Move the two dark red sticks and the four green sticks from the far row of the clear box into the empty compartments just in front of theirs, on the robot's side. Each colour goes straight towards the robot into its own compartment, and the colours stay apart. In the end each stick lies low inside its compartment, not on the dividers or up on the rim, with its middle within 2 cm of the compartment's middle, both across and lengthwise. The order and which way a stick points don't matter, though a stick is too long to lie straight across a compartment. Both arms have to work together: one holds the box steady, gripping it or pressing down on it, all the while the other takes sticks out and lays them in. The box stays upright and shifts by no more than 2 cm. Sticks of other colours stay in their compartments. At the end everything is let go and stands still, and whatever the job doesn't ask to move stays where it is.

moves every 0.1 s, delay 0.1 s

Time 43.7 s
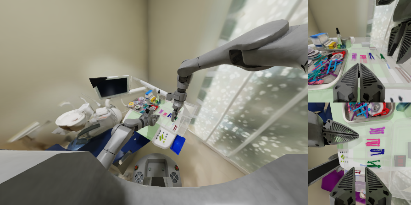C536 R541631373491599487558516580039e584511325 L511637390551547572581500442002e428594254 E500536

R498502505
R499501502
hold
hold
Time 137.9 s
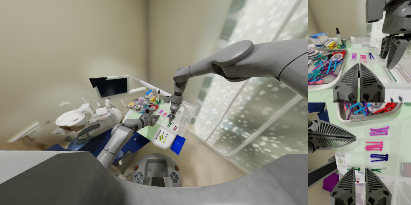C536 R537640376490598484557519580039e575520327 L511637390551547572581500442002e428594254 E500536

R497502500
R497501500
R498500499
R498500499
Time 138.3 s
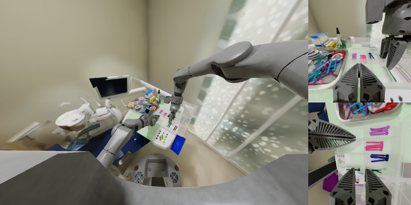C536 R537641376490598484557519580039e575521327 L511637390551547572581500442002e428594254 E500536

R498500499
R498500500
R498499500
hold
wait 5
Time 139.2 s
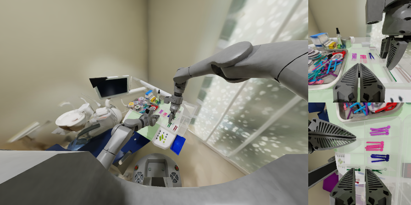C536 R537641376490598484557519580039e575521327 L511637390551547572581500442002e428594254 E500536

R501498501
R502496501
R502494502
R501493502
R501495502
R501497502
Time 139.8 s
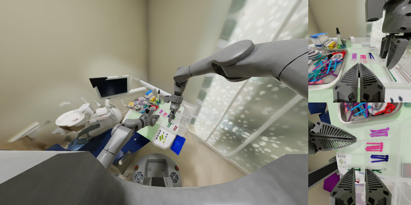C536 R536639376489598483557520580039e575520327 L511637390551547572581500442002e428594254 E500536

R502499501
R502501500
R502502500
R502504500
R502505500
R502505500
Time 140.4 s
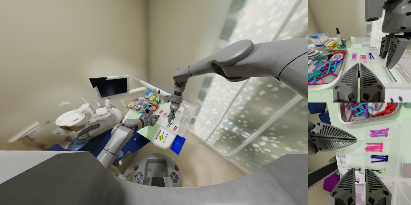C536 R536639376489598484557520580039e575520327 L511637390551547572581500442002e428594254 E500536

R502505500
R502504500
R502503500
R502503501
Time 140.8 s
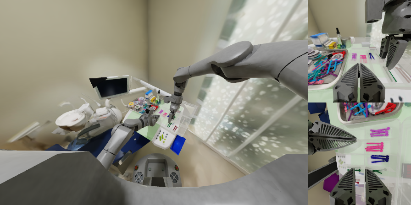C536 R536640376489598484557520580039e575521327 L511637390551547572581500442002e428594254 E500536

R502503501
R502502500
R502502500
R502502500
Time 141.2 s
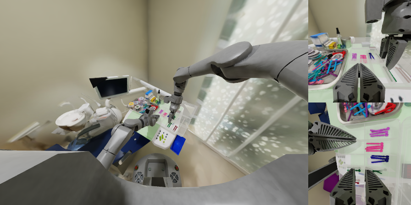C536 R536640376489598484557520579038e575521327 L510637390551547572581500442002e428594254 E500536

R502502500
R502502500
R502502500
R502502500
R502502500
R502502500
R502502500
R502499500
R502496500
R503489500
R503483501
R504477503
R505473503
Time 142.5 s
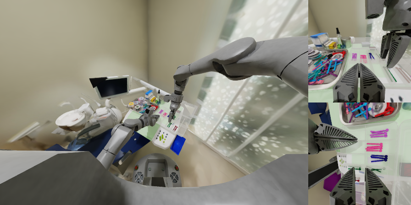C536 R536636376489598483557520580039e575518327 L510637390551547572581500442002e428594254 E500536

R512483510501505499476
R517495516502509498476
R522501521502513498492
R522504520501514498500
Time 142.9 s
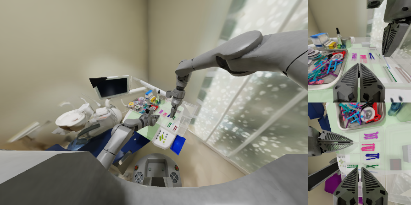C536 R540630381488598486563518575013e576516327 L510637390551547572581500442002e428594254 E500536

R515504512500509498500
R512504508500508498500
R514504510501509498500
R513504510501508498500
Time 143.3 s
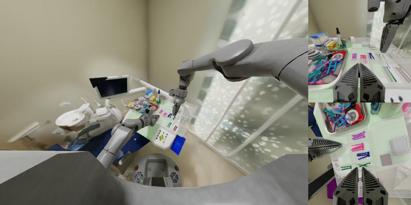C536 R545631387488599490574516566014e574520327 L510637390551547572581500442002e428594254 E500536

R507502505500505499500
R505504503500503499500
R506506504500503499500
R506506502500503499500
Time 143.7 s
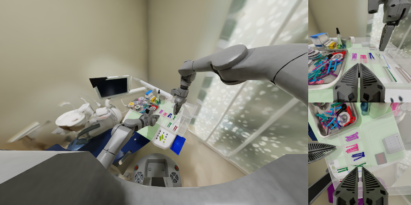C536 R547632390488599492578515560014e573523327 L510637390551547572581500442002e428594254 E500536

R507507500
R504507499
R502508499
R501508499
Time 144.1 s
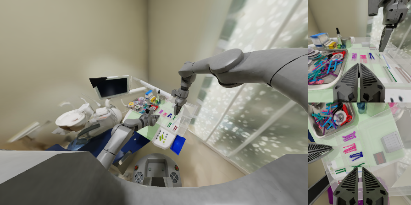C536 R549634391489599492580514559014e572526326 L510637390551547572581500442002e428594254 E500536

R502506499
R503503500
R503501500
R504501500
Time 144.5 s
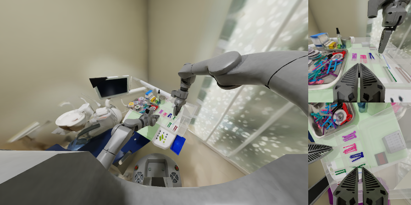C536 R548636391488599492580514559014e571527326 L510637390551547572581500442002e428594254 E500536

R504501500
R504501500
R504501500
R502500500
R502500500
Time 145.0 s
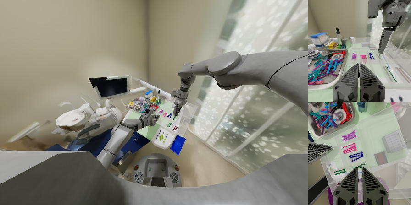C536 R549636391489599492580514559014e571527326 L510637390551547572581500442002e428594254 E500536

hold
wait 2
R501504501e494508499
R501507501499499500500e492511499
R498509498
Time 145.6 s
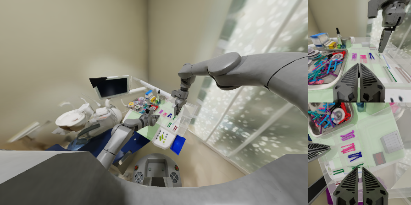C536 R551637391490599491580513559014e571529326 L510637390551547572581500442002e428594254 E500536

R490502503
R493505499
R497506499
R497506499
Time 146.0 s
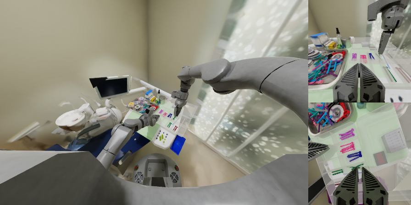C536 R550639391490599491579514559014e568532326 L511637390551547572581500442002e428594254 E500536

R497505499
R498504500
R498503500
R498502499e502499500
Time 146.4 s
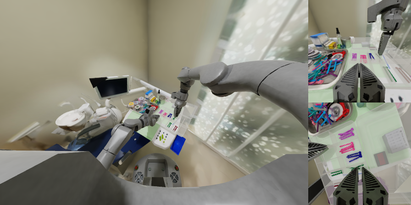C536 R550640391489599491579514559014e567534325 L511637390551547572581500442002e428594254 E500536

R498501499e503497501
R496499501501499500495
R496499500500499500495
R498499501e500504499
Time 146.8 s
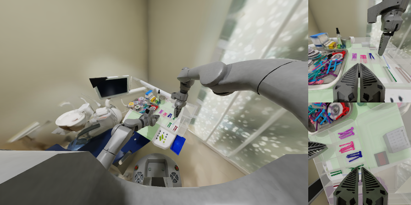C536 R550641391490599491579514560010e568533326 L511637390551547572581500442002e428594254 E500536

R498500501
R493501499
R496500499
R497500500
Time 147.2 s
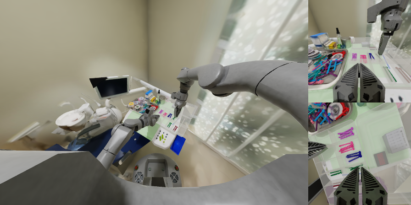C536 R550641391491599491579513560008e567533326 L511637390551547572581500442002e428594254 E500536

R498500500
Re504500500
Re505498500
hold
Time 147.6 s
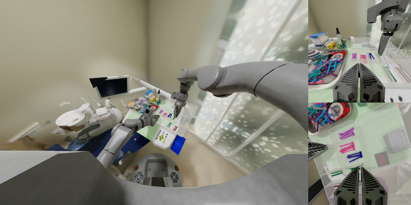C536 R549641391489599491579514560008e567534325 L511637390551547572581500442002e428594254 E500536

hold
hold
hold
R500497500e507486503
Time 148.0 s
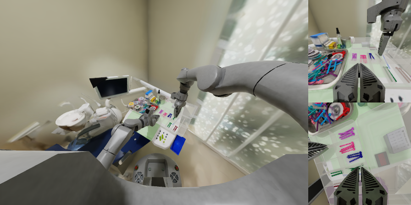C536 R549641391490599491579514560008e567533326 L511637390551547572581500442002e428594254 E500536

R501495500e508483503
R500491501502499499500e508481503
R499489502502500499500
R502488502502497499507
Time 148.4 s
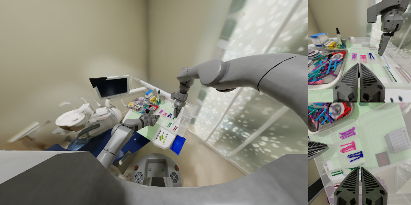C536 R549640390490599491579513560008e569527327 L511637390551547572581500442002e428594254 E500536

R503492503502492499507
R500494503503486499500
R503495503504482498500
R504494503504480498500e509482500
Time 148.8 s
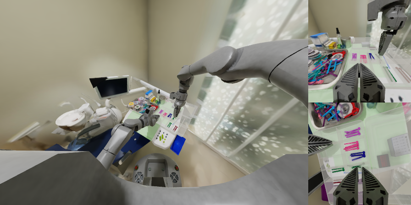C536 R549639389493599492569511571014e572519327 L511637390551547572581500442002e428594254 E500536

R505494504503480498500e509485499
R502495503503481498500
R503495502503480498500
R503495502504480498500
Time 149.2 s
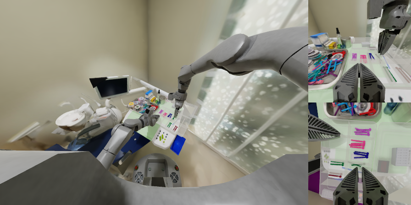C536 R549638390497600495546506588014e575512327 L511637390551547572581500442002e428594254 E500536

R504495502504480498500
R504495503503483498500e508491498
R504495504502487498500e508495498
R502497502501494499500
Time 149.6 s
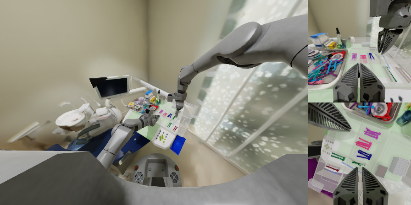C536 R550637390500600499522501598014e577507326 L511637390551547572581500442002e428594254 E500536

R501497501
R501497503
R501497504
R501497503
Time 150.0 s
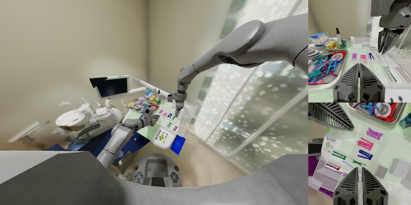C536 R550637390501600499519501598014e578507326 L511637390551547572581500442002e428594254 E500536

R502498503
R502498503
R501499502
hold
hold
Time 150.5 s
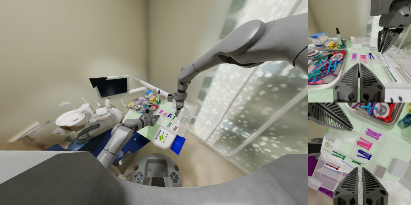C536 R550637390501600500519500598014e578506326 L511637390551547572581500442002e428594254 E500536

hold
R499495499500502500500
R499489498500504501500
R497488496499507501525
R497490496498510501525
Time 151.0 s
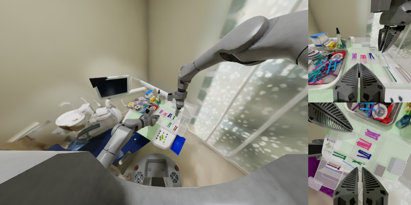C536 R550634390501600500522500598020e578505325 L511637390551547572581500442002e428594254 E500536

R492494489496512502512
R487497483495513503500
R486499481494513503500
R489500483494512502500
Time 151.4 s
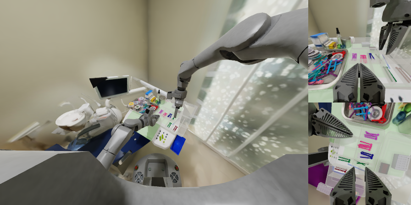C536 R546631385497600494538506592038e577505326 L511637390551547572581500442002e428594254 E500536

R492501485495510502500
R492502487496508502500
R494502489497507501500
R495502491497506501500
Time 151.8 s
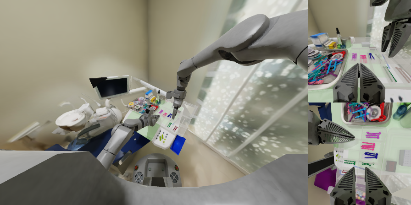C536 R543630380494599489549512586038e577506326 L511637390551547572581500442002e428594254 E500536

R496502491497505501500e503508501
R495503491497505501500
R501504494498503500500
R499503494498503501500
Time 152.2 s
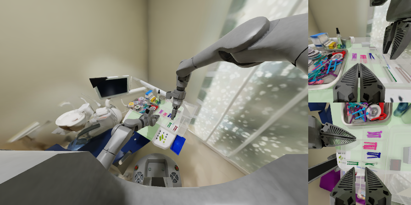C536 R541630378492599487554515583038e577507326 L511637390551547572581500442002e428594254 E500536

R496502493498504501500
R496502494498504501500
R498502496
R499503497
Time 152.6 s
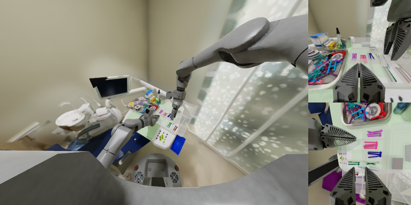C536 R540630377491599486557517580038e577508326 L511637390551547572581500442002e428594254 E500536

R499503496
R498502496
R498502497
R499502497
R500502498
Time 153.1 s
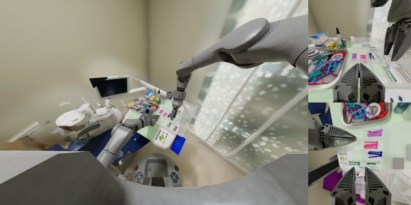C536 R540631376490598485558518580038e577508326 L511637390551547572581500442002e428594254 E500536

hold
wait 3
R500508500
R500515500
R499518500
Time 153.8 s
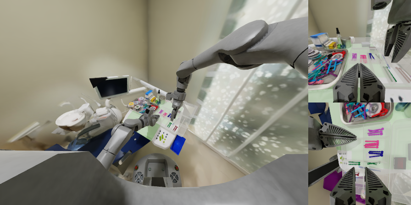C536 R540633375490598485558518579038e577509326 L511637390551547572581500442002e428594254 E500536

R499516501
R499512501
R500510501
R501509502
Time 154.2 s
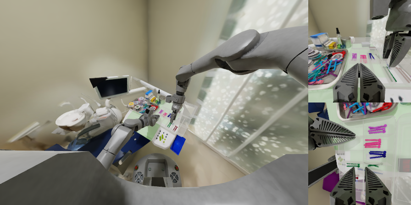C536 R540638375490598485558518579038e577513326 L511637390551547572581500442002e428594254 E500536

R501507502
R501504503
R502503504
R503502504
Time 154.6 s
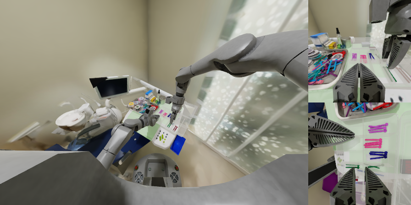C536 R539641375489598485558519579038e576515327 L511637390551547572581500442002e428594254 E500536

R505501504
R506501505
R506501506
R506501505
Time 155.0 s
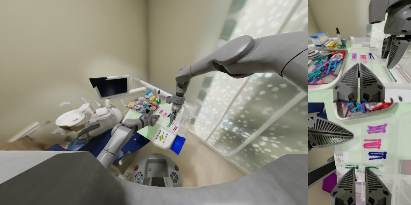C536 R540641376489598485558519579038e576516327 L511637390551547572581500442002e428594254 E500536

R505501504
R504501503
R504501502
R504501502
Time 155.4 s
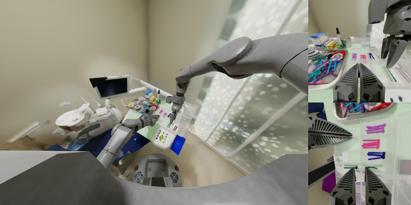C536 R540641377489598485558519579038e576517327 L511637390551547572581500442002e428594254 E500536

R504500502
R503500501
R502500501
hold
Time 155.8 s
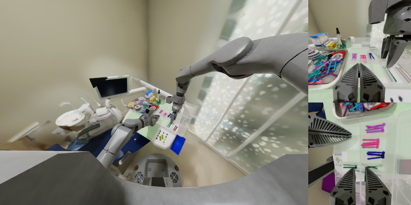C536 R541641377490598485558518580038e576517327 L511637390551547572581500442002e428594254 E500536

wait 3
R501500501
R501500502
R501500503
hold
R500501500
hold
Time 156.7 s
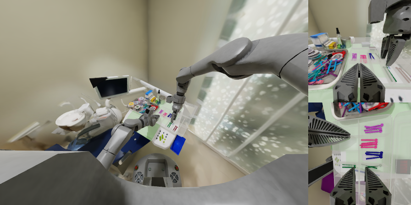C536 R542641378490598485558518580038e575517327 L511637390551547572581500442002e428594254 E500536

hold
hold
R499498497
R498495496
R493491496
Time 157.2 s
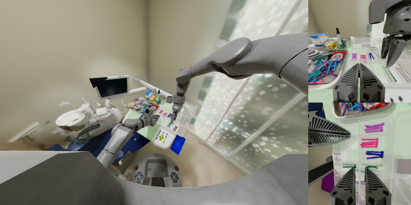C536 R542641378490598485557518580038e575517327 L511637390551547572581500442002e428594254 E500536

R487489496
R486491497
R489495499
R490497499
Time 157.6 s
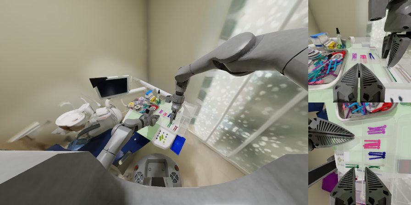C536 R539639376491598485558518580038e575514327 L511637390551547572581500442002e428594254 E500536

R492498500
R494498500
R495498500
R495498500
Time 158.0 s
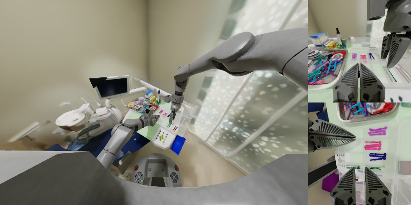C536 R538638376491598485557517580038e574514327 L511637390551547572581500442002e428594254 E500536

R495498500
R496499499
R497499499
hold
hold
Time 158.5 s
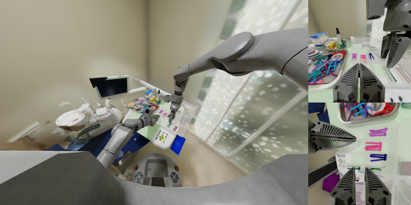C536 R537638376490598485558518580038e574514327 L511637390551547572581500442002e428594254 E500536

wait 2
R499501500
R498503500
R499504500
R500505499
R500506500
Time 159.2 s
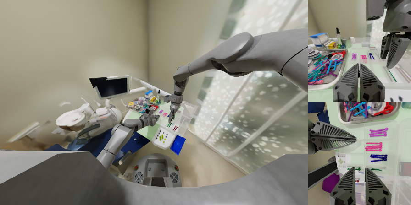C536 R537639376490598485558518580038e574515327 L511637390551547572581500442002e428594254 E500536

R499506500
R499505500
R499505500
R500504501
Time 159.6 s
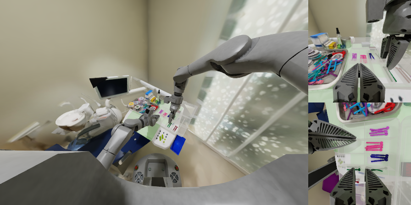C536 R537640376490598485558518579038e574516327 L511637390551547572581500442002e428594254 E500536

R500503501
R500502501
hold
hold
hold
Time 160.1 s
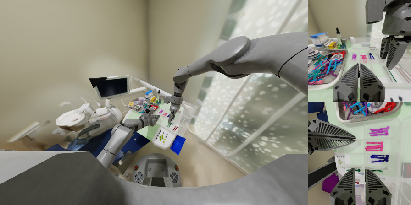C536 R536641376490598485558518579038e573517327 L511637390551547572581500442002e428594254 E500536

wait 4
R502500501
R503500502
R503500502
R503500501
